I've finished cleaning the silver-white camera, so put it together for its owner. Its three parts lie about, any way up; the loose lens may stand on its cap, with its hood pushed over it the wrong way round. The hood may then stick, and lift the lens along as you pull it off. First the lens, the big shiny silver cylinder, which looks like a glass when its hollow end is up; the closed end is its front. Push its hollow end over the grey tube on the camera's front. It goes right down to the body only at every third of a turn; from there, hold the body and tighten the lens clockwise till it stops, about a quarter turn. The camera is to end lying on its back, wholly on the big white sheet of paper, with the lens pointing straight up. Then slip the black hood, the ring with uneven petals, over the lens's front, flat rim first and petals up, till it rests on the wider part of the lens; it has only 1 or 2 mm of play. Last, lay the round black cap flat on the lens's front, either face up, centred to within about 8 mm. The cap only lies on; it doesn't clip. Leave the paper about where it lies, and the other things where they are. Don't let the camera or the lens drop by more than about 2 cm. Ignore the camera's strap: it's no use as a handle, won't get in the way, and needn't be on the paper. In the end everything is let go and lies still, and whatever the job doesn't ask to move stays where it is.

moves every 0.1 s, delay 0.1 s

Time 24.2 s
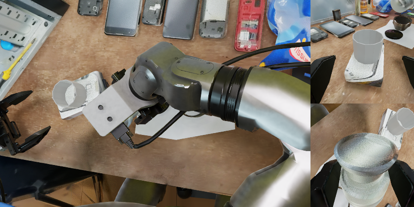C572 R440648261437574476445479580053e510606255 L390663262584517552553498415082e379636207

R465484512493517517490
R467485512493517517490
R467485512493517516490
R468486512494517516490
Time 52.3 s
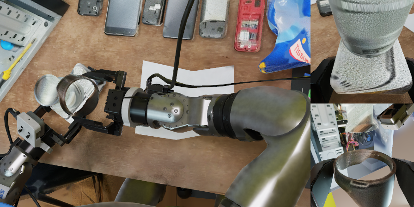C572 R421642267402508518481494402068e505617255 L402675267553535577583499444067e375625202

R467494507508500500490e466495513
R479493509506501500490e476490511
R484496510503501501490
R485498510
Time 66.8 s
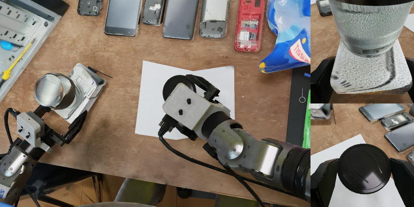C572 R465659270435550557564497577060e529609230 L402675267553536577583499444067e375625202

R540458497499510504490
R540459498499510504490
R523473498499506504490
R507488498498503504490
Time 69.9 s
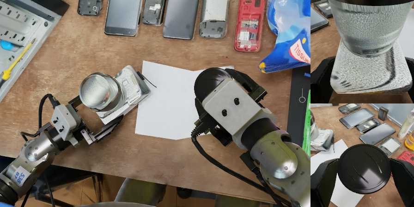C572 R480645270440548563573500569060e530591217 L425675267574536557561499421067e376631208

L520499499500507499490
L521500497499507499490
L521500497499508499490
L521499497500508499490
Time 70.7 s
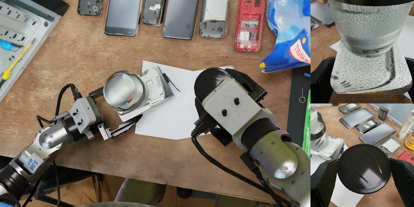C572 R480645270440548563573500569060e530591217 L437675267582536544547500412067e379636213

L522499496499508499490
L522499496499508499490
L522499497500508499490
L521499497500507498490
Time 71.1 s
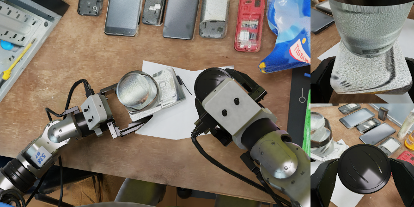C572 R480645270440548563573500569060e530591217 L444675267586536537540499408067e381638216

L520499497500507498490
L517500497499506499490
L517500497499506500490
L516499497499506499490
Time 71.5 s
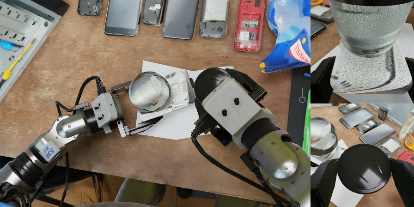C572 R480645270440548563573500569060e530591217 L449675267588536531534499406067e383641219

L515499498499506499490e509509504
L514499498500505499490e508508503
L512498500500504499490
L510498501500503500490
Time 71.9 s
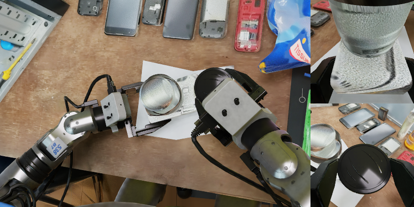C572 R480645270440548563573500569060e530591217 L452676266590536525528498404067e385643220

L510497499500503499490
L509500498
L508501498
L507501499
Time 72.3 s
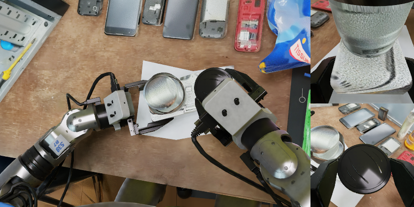C572 R480645270440548563573500569060e530591217 L454677266590537525527498404067e386643221

L507500499501502498490
L508499499501503497490
L508499499501503498490
L508499499500502498490
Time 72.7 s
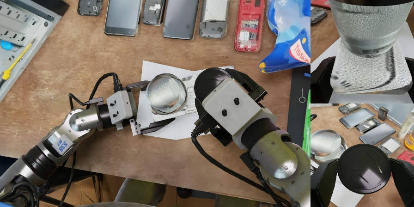C572 R480645270440548563573500569060e530591217 L454678266590537524526499403067e387644222

L508500499
L508502499
L507502498
L505503498
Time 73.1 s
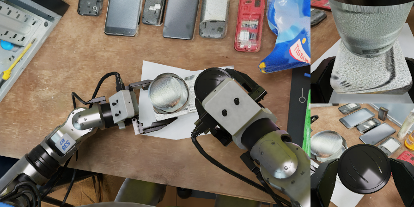C572 R480645270440548563573500569060e530591217 L455679267590535524526499403067e388645222

L504504497
L504505497
L504505497
L504504497
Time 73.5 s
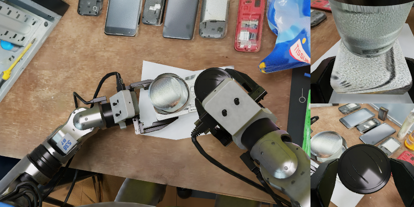C572 R480645270440548563573500569060e530591217 L455679267591534524525499403067e388645222

L504504497
L504504496
L504504496
L503504496
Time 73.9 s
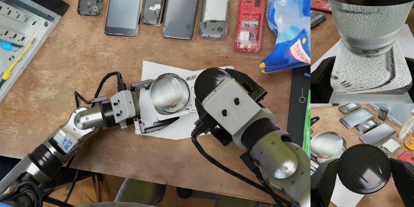C572 R480645270440548563573500569060e530591217 L456679267591534523525499403067e389646222

L501504497
L500503498
L500503498
L500503498
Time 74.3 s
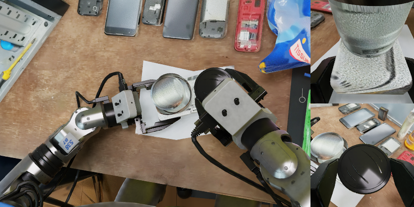C572 R480645270440548563573500569060e530591217 L457679267591534523525499403067e389646223

L499503498
L499503498
L499503499
L499503499
L499502499
L499502499
L499502499
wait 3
R485501500500502499490
R470502500500503499490
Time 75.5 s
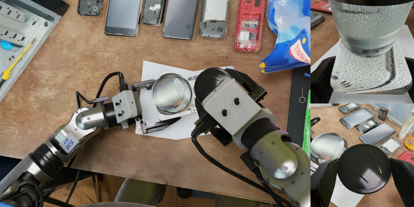C572 R479645270440548564573500568060e530592218 L457679267591534523525499403067e389646223

R467502499500502499490
R471502499500503499490
R475502500500503498490
R476501499501502499490
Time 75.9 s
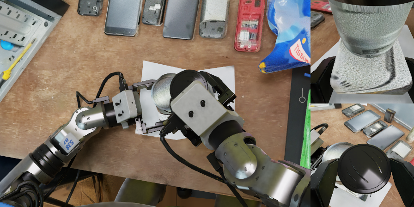C572 R466647269442548565575502566060e531601226 L457679267591534523525499403067e389646223

R482500500501502498490
R487499500
R490501500
R492503500501501499490
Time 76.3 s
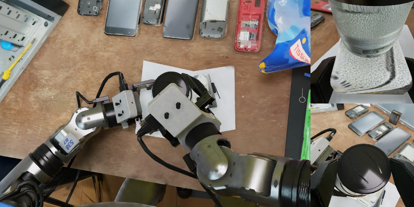C572 R461647269444549566577501564060e529608233 L457679267591533523525499403067e389646223

R492503500
R496502501
R499503501
R500505501
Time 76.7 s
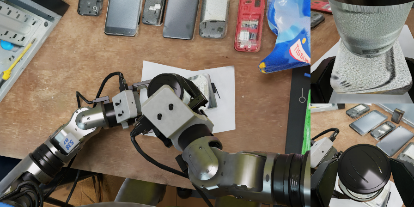C572 R459649269445550567577501563060e527612235 L457679267591533523525499403067e389646223

R499506500
R498504500
R498501500
R498499501
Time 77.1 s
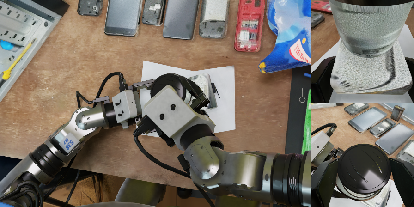C572 R459651269445550567578500563060e527613235 L457679267591533523525499403067e389646223

R499498500
R499498500
R499498500
R499498500
R499498500
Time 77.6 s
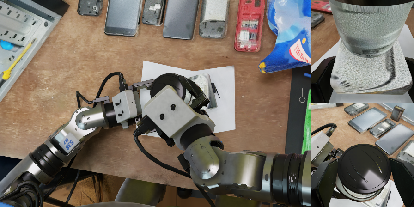C572 R459651269445549567578500563060e527613235 L457679267591533523525499403067e389646223

hold
hold
hold
R499499500500500500522 L500501499500501500516
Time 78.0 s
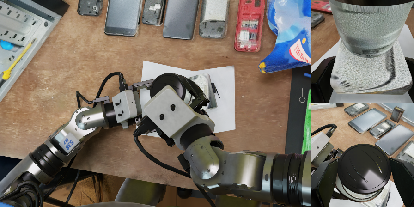C572 R459651269445549568577500563060e527613235 L457679267591533523525499403067e389646223

R499499500500500500522 L500501500500501500516
R500500500500500500516 L501498501501500499512
L501494506503498498500
L501494505503499498500
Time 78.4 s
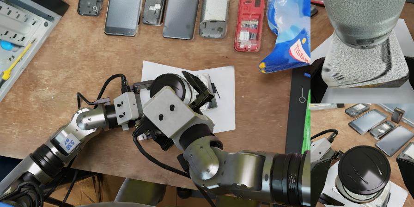C572 R459651269445549567577499564081e527613235 L456681265591536520523496403081e389646222

L501494504503500498500
L501495503
R503496497499498500500 L498495502
R506491495500495500500 L495494501
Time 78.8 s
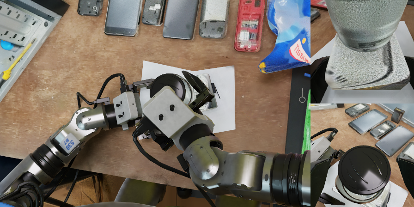C572 R459651269445549567577499564081e527612235 L456680266591535521523498403081e389646222

R507487493500493501500 L493493499
R505485493500492502500 L493492498
R504484493500491502500 L493492498
R504485494500492502500 L494491498
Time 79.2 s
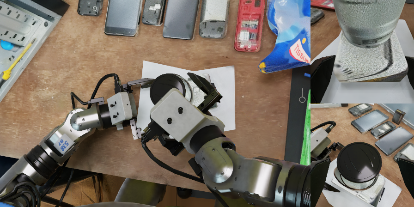C572 R463647267439550562571499570081e530604229 L453679266591535522524500403081e387644222

R504486494500492502500 L493492498
R504486494500493501500 L494492498
R504487495500493501500 L494493498
R503488494499494502500 L495493498
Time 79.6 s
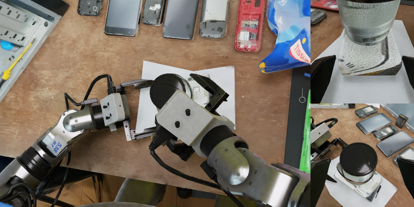C572 R466642265435550557565498576081e531596223 L451677265591535522524499403081e385642221

R502489494499494502500 L495493499
R503490495500495502500 L496494499
R502491496500495502500 L496494499
R503492497500496501500 L496495499
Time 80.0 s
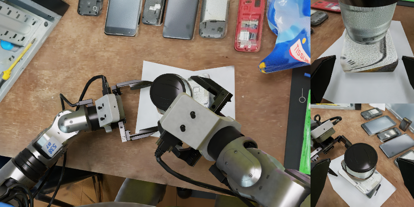C572 R467639263430549552559499581081e530591218 L449676265591535522524499403081e383641220

R504494498 L496495499
R504495501500499500500 L497496499
R502497501 L497496499
R502498502 L496495499
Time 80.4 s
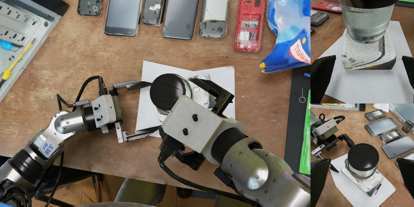C572 R467637262428549549556500583081e529588216 L448675264591535522524499403081e382640219

R503499503 L496495499
R503500503 L496495499
R503500504 L496495499
R502500503 L496495499
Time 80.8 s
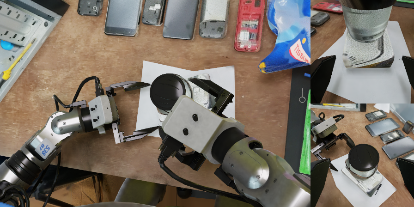C572 R468637262428549550557499582081e529588216 L447674264591535522524499403081e382639219

L496495499
L496495500
L496495500
L496495499
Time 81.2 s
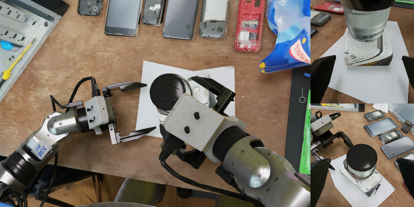C572 R468637262429549550557500582081e529588216 L445673264591535522523499403081e381638218

L495495499
L496495499
L497496500
L499497500
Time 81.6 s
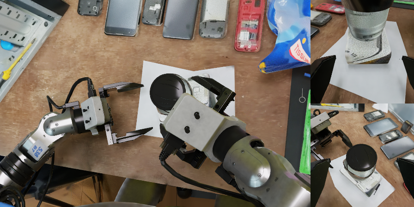C572 R468637263429549550557500582081e529588216 L444672263591535522523499403081e380637218

L499498500
hold
hold
hold
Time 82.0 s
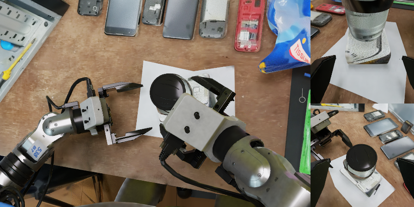C572 R468637263429549550557500582081e529588216 L444672263591534522524499403081e380637218

hold
hold
hold
hold
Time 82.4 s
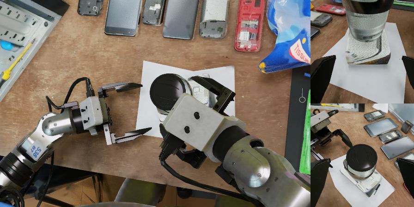C572 R468637263429549550557500582081e529588216 L444671263591534522524499403081e380637218

hold
hold
hold
hold
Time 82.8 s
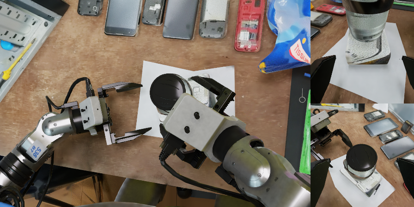C572 R468637263429549550557500582081e529588216 L444671263591534522524499403081e380637218

hold
hold
hold
hold
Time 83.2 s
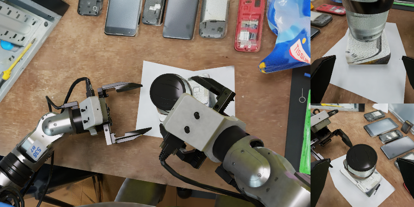C572 R468637263429549550557500582081e529588216 L444671263591534522524499403081e380637218

hold
hold
hold
hold
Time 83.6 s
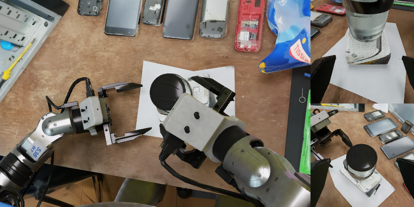C572 R468637263429549550557500582081e529588216 L444671263591534522524499403081e380637218

done
